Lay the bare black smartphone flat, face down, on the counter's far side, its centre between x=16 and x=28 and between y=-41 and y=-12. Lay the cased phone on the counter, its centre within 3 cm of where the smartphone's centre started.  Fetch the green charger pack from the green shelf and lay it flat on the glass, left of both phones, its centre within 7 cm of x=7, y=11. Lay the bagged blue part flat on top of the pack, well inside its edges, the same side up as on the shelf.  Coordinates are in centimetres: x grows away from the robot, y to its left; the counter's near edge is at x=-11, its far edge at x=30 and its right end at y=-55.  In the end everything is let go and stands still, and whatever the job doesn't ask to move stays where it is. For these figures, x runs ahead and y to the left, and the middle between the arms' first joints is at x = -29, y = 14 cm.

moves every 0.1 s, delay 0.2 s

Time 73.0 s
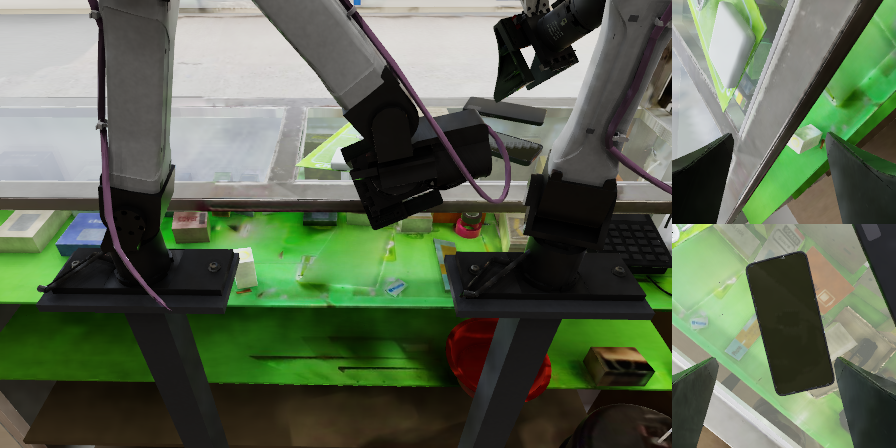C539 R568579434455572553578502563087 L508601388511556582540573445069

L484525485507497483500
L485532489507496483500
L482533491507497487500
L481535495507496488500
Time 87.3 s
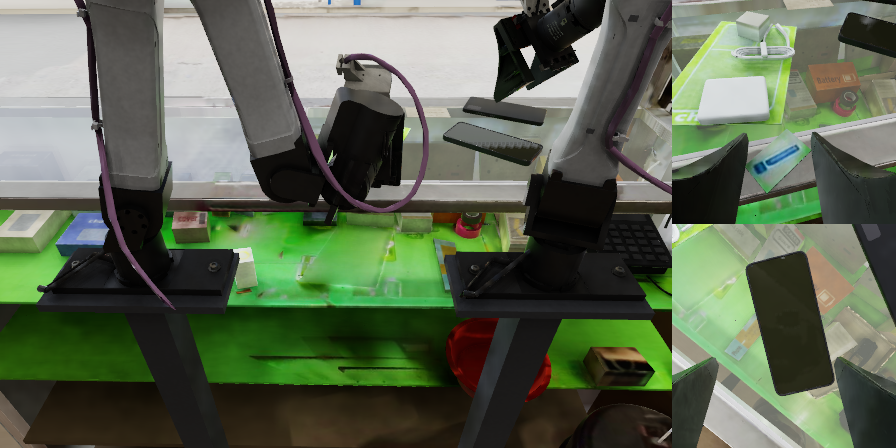C539 R568579434455572553578502563087 L510590405525514596597496475047

L499512527497509506500
L495513536496507506500
L500514522497508506500
L503515522497509505500
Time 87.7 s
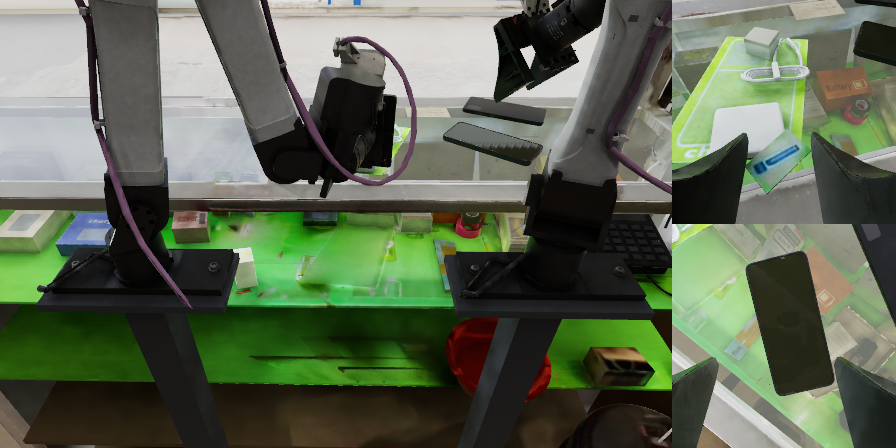C539 R568579434455572553578502563087 L507590416525516595597498475047

L503515527497509504500
L499518534496507505500
L501516533497508504500
L504515530497509503500
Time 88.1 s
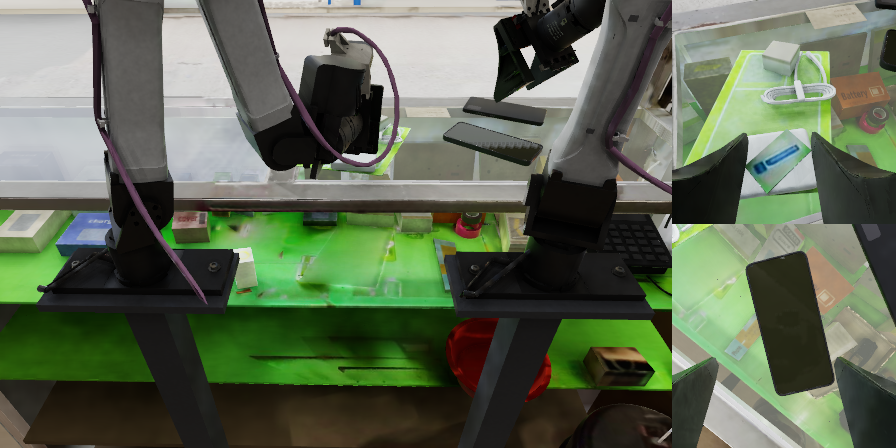C539 R568579434455572553578502563087 L504591426526518595596499473047

L505516525497509503500
L508515515497509503500
L509517510498508502500
L507518509498507502500
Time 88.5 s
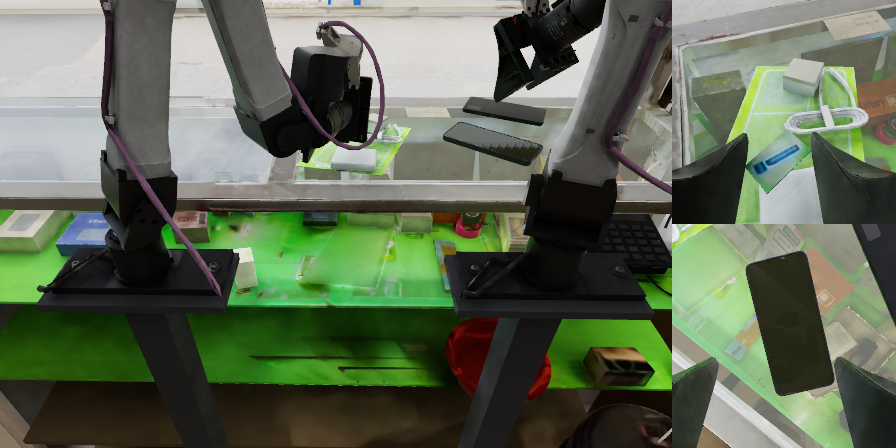C539 R568579434455572553578502563087 L502592436529519594596500471047

L505521510497506502500
L504520509497505502500
L506517507498505502500
L506518505498504502500
